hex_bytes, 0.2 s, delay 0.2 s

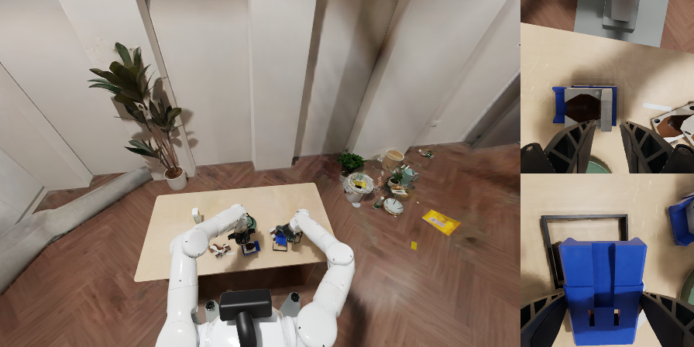R 129 1216 618, -38 92 9, -91 -39 14, 64. L -98 1155 544, 4 99 -10, -96 1 -28, 24. Camera 1257, 0 73 68, 100 0 0

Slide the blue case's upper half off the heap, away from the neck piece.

85B7177D78557E164CB91800800800800800800B2D
